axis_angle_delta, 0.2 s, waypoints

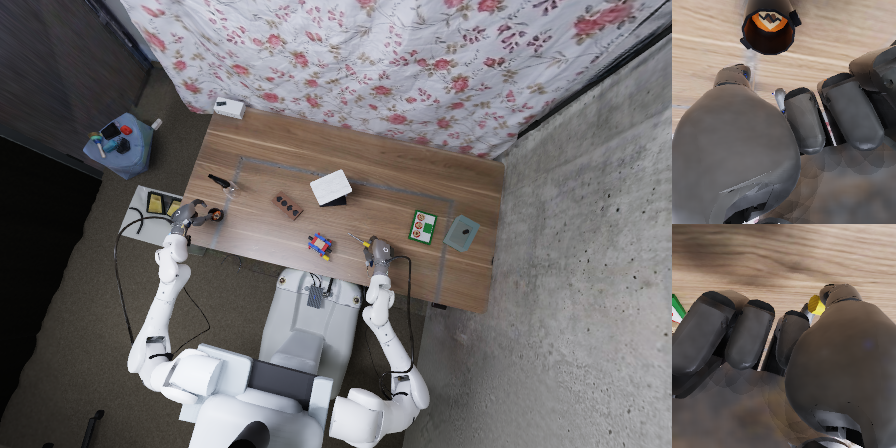R 496 -177 64, 13 37 -92, -91 40 4, 13, tips -24 -159 231, -23 -179 231, 0 -139 141, 17 -145 132, 34 -150 121. L 463 524 114, 26 -23 -94, 59 81 -3, 37, tips -43 146 235, -42 192 234, -8 139 139, 10 147 132, 30 150 125. Camera 310 -83 1305, 19 5 -98, 25 -97 0

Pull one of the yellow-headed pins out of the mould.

right position: 0.6 -0.9 -1.8; rotation: -0.45 -0.89 0.00 5.6; gripper: 0.0
left position: 0.0 0.0 0.0; rotation: -0.25 0.96 0.08 0.1; gripper: 3.9; thumb: 0.0 0.0 0.0; index: 0.0 -0.1 0.0; middle: 0.0 0.0 0.0
